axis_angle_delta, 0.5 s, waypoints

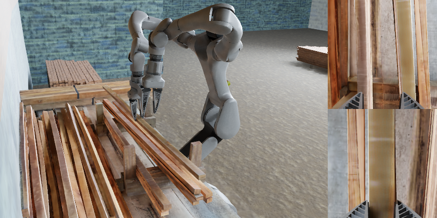R 243 -65 206, 1 1 -100, 100 6 1, 31. L 263 185 340, 13 1 -99, -99 1 -13, 46. Base. Camera 756 1647 908, -34 -88 -34, -93 36 0

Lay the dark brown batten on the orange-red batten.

right position: -1.5 0.5 -0.9; rotation: 0.91 -0.10 -0.41 0.5; gripper: 0.0
left position: 0.0 0.0 0.0; rotation: 0.66 0.75 0.03 0.5; gripper: 4.7
base: 0.0 0.0 0.0
